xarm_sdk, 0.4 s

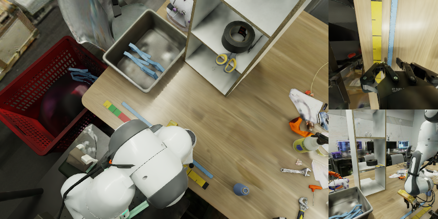R 373 -76 45, -3 2 -100, 100 3 -3, 36. Camera 224 -94 1320, 19 15 -97, 64 -77 1
arm.set_servo_cartesian([372.6, -76.0, 44.7, -178.5, -1.3, 91.8])
arm.set_gripper_position(383)

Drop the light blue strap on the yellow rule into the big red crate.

arm.set_servo_cartesian([372.0, -1.1, 38.6, -180.0, 0.0, 89.5])
arm.set_gripper_position(377)
